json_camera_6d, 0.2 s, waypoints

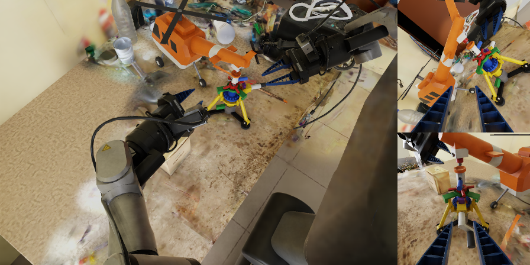R 217 -169 766, -91 35 22, -21 -86 47, 33. L -10 -95 670, 56 -63 54, 51 78 37, 36. Camera 733, 0 -48 -88
{"right": {"position": [0.217, -0.169, 0.766], "rotation": [-0.354, -0.378, -0.856, -0.215, -0.858, 0.467], "gripper": 0.033}, "left": {"position": [-0.010, -0.095, 0.670], "rotation": [0.650, -0.070, -0.756, 0.512, 0.776, 0.368], "gripper": 0.036}}

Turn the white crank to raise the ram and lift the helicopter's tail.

{"right": {"position": [0.252, -0.177, 0.788], "rotation": [-0.462, -0.302, -0.834, -0.211, -0.876, 0.434], "gripper": 0.034}, "left": {"position": [-0.010, -0.095, 0.670], "rotation": [0.651, -0.070, -0.756, 0.512, 0.776, 0.369], "gripper": 0.037}}
